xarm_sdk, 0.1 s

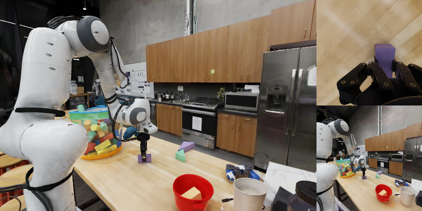R 477 28 22, 1 0 -100, 83 55 1, 32. Camera -175 -472 459, 84 51 -16, 51 -86 -3
arm.set_servo_cartesian([477.5, 27.6, 21.8, 179.7, 0.2, 123.7])
arm.set_gripper_position(308)

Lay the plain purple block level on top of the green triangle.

arm.set_servo_cartesian([496.9, 3.8, 64.7, 180.4, -0.2, 125.9])
arm.set_gripper_position(1)
